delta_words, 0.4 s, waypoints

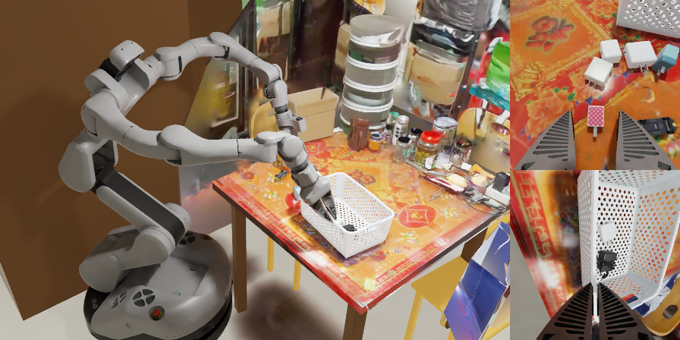R 259 1102 1328, 49 87 0, 78 -44 46, 8. L 188 1206 1808, 31 90 -30, -69 0 -72, 78. Camera 1236, 0 56 83, 100 0 0

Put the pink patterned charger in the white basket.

R right 0 tipaway 0 close 8 L right 1 down 3 near 2 tipaway 0 open 1
